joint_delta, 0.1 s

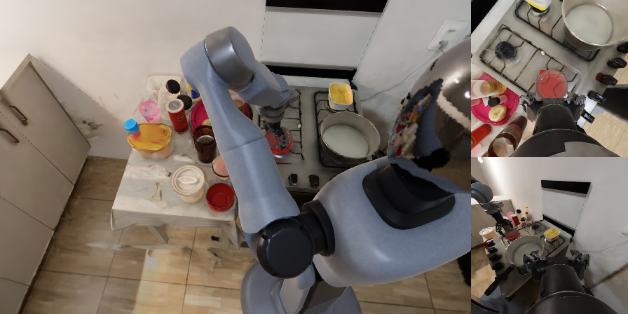R joints -142 47 111 122 54 -32 -49, 303 -458 383, 75 31 -59, 39 -92 1, 102. L joints 127 84 -63 -95 -104 31 19, 439 -13 207, 3 -17 -99, -99 -17 0, 101. Camera -106 342 1113, 49 -18 -85, -33 -94 0

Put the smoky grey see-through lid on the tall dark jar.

L512496491505505506494501
